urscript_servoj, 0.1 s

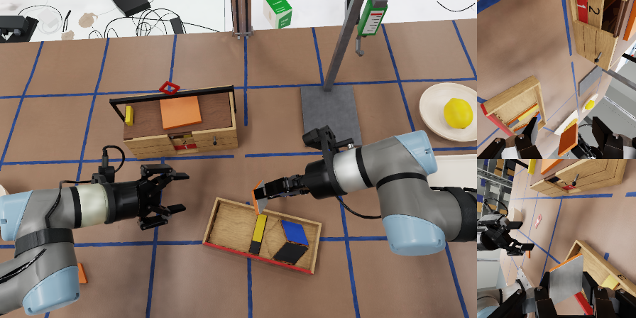R joints 87 -86 136 -134 -35 -22, 386 -41 154, -2 82 -57, 25 -55 -80, 46. L joints -70 -86 -150 -31 34 -42, 399 135 149, 30 -77 -56, 73 -19 66, 72. Camera 177 -12 798, 42 4 -91, -2 -100 -5
servoj([1.5180, -1.4973, 2.3662, -2.3420, -0.6181, -0.3782]) # right
rq_move(124) # right
servoj([-1.2302, -1.4950, -2.6171, -0.5391, 0.5992, -0.7258]) # left
rq_move(49) # left

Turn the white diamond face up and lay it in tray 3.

servoj([1.5462, -1.5167, 2.3617, -2.3630, -0.6935, -0.3212]) # right
rq_move(241) # right
servoj([-1.1978, -1.4381, -2.5834, -0.7039, 0.6705, -0.6101]) # left
rq_move(48) # left
